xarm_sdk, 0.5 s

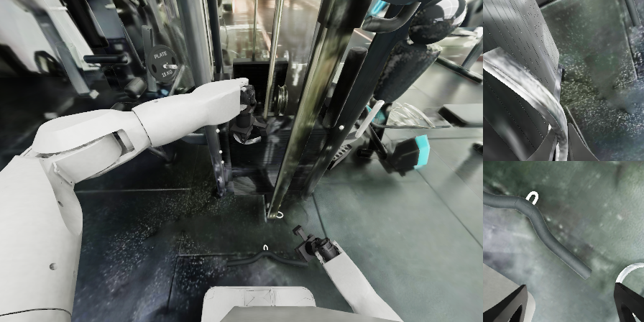R 341 -222 304, 25 16 -95, 57 -82 1, 71. L 668 63 725, 0 0 -100, -92 39 0, 9. Base. Camera 158 63 1213, 63 1 -78, 0 -100 -2
right.set_servo_cartesian([340.5, -221.9, 303.9, 179.6, -17.3, 34.6])
right.set_gripper_position(670)
left.set_servo_cartesian([668.2, 62.6, 725.2, -179.8, 0.2, -113.1])
left.set_gripper_position(86)
base.move(0.0, 0.0, 0.0)

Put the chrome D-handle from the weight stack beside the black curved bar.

right.set_servo_cartesian([340.6, -222.0, 303.9, 179.6, -17.3, 34.6])
right.set_gripper_position(682)
left.set_servo_cartesian([610.7, 72.5, 745.7, -182.0, -0.2, -113.1])
left.set_gripper_position(0)
